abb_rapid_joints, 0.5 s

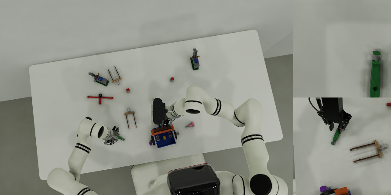R joints 69 101 -110 -85 70 95 -9, 306 4 187, -2 32 -95, 96 -26 -11, 26. L joints -38 -83 130 77 -74 -77 -88, 286 233 40, -12 -13 -98, 78 -63 -1, 22. Camera 222 81 1385, 16 -3 -99, -25 -97 -1
T_ROB_R: MoveAbsJ [69.1,101.0,-110.3,-85.3,70.5,94.8,-8.7], vmax, fine, tool0;
T_ROB_R: g_MoveTo 26.2;
T_ROB_L: MoveAbsJ [-37.8,-83.1,129.7,77.1,-74.0,-76.6,-88.1], vmax, fine, tool0;
T_ROB_L: g_MoveTo 22.2;

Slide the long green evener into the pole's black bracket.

T_ROB_R: g_MoveTo 27.0;
T_ROB_L: MoveAbsJ [-38.0,-84.7,129.7,69.8,-74.6,-74.5,-82.2], vmax, fine, tool0;
